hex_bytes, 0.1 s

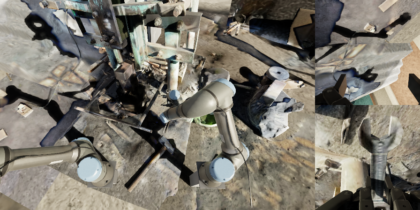R 94 1059 782, -7 84 54, -100 -8 0, 21. L -1135 692 -25, -41 56 72, -90 -39 -21, 88. Camera 1502, -1 84 55, 100 1 0

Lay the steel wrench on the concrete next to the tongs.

7F382B7E47F27F5805FFF800800800800800800000
